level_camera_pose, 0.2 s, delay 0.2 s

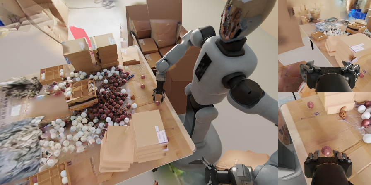R 139 1119 746, -10 82 -57, -98 0 17, 50. L 206 805 160, -79 59 16, 21 2 98, 102. Camera 1138, -1 80 61, 100 1 0
R535780437490582443402500517050 L551701290421559516521502598102

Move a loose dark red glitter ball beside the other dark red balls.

R534780436490582444402500518030
